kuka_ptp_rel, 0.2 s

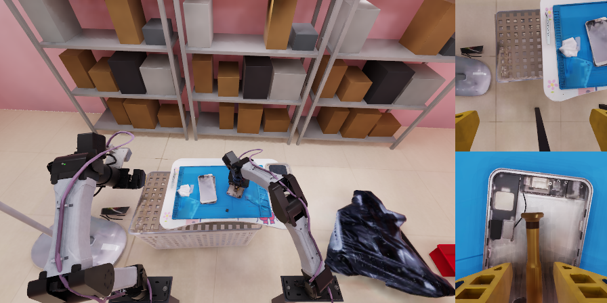R joints 33 137 109 -48 13 44, 451 -63 18, 32 -7 -95, -22 -98 0, 34. L joints 12 78 97 -83 7 12, 278 349 309, 44 -3 -90, -4 -100 2, 94. Camera -103 13 897, 66 -2 -75, -1 -100 2

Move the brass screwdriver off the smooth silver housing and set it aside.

R: PTP_REL {A1 -0.04, A2 0.18, A3 0.40, A4 -0.26, A5 0.01, A6 -0.04}
R: GRIP(33.4)
